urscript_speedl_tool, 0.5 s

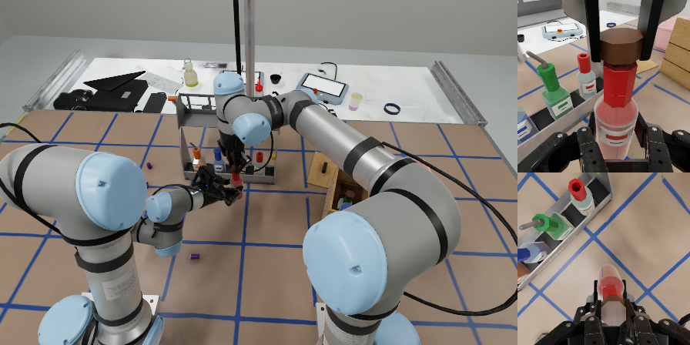R -68 695 580, 0 100 -1, 69 -1 -72, 29. L -71 786 576, 64 46 61, 68 1 -73, 46. Camera 949, 1 78 63, 100 -1 0

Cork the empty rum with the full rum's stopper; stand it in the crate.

speedl(in_tool([-0.001, 0.000, -0.039, 0.00, 0.00, 0.00]), a=5) # right
rq_move(254) # right
speedl(in_tool([0.000, 0.000, 0.000, 0.00, 0.00, 0.00]), a=5) # left
rq_move(238) # left
